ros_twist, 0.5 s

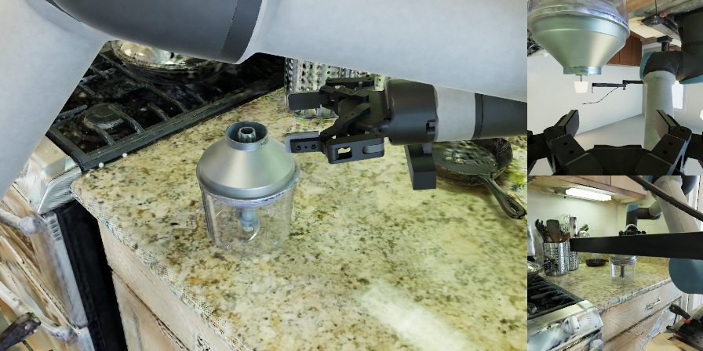R 467 -33 219, -70 70 -15, -70 -71 -1, 85. Camera 86 -433 552, 52 61 -60, 76 -64 0

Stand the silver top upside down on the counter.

twist: {linear: {x: 0.025, y: 0.030, z: -0.030}, angular: {x: 0.30, y: 0.30, z: 0.00}}
gripper: {position: 0.085}
